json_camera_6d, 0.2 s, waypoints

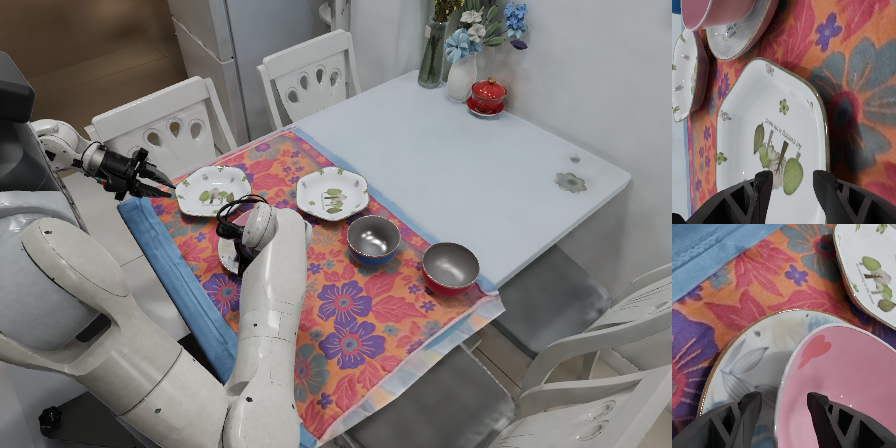R -195 56 960, -42 16 89, 27 -92 29, 30. L -416 -86 1094, 77 37 53, -60 71 38, 24. Camera 832, 0 -67 -74
{"right": {"position": [-0.195, 0.056, 0.960], "rotation": [-0.865, -0.369, -0.340, 0.275, -0.916, 0.293], "gripper": 0.030}, "left": {"position": [-0.416, -0.086, 1.094], "rotation": [0.232, 0.602, -0.764, -0.599, 0.707, 0.375], "gripper": 0.024}}

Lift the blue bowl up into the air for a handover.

{"right": {"position": [-0.196, 0.054, 0.950], "rotation": [-0.864, -0.370, -0.342, 0.274, -0.915, 0.296], "gripper": 0.030}, "left": {"position": [-0.416, -0.087, 1.094], "rotation": [0.233, 0.601, -0.764, -0.600, 0.707, 0.374], "gripper": 0.025}}
